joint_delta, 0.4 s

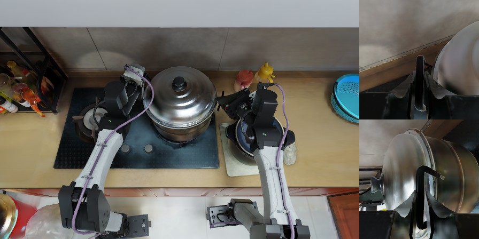R joints -8 71 67 -21 -22 57, 382 -193 295, 88 25 -40, -25 -47 -85, 12. L joints -13 94 75 11 10 11, 508 93 290, 91 -39 -13, -40 -90 -16, 13. Camera 6 1 938, 44 -5 -90, -11 -99 1

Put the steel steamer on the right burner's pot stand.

R503498484497518502488 L498502478529512502487
